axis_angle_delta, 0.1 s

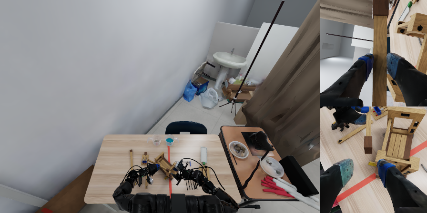R 243 -12 205, 33 72 -61, 86 -49 -11, 31. L 289 88 169, 36 -93 0, -17 -6 -98, 18. Camera -109 75 1221, 70 2 -71, 3 -100 1

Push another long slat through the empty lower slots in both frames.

right position: 0.0 0.0 0.0; gripper: 3.1
left position: 0.0 -0.1 0.2; rotation: -0.33 -0.80 -0.50 0.7; gripper: 0.0
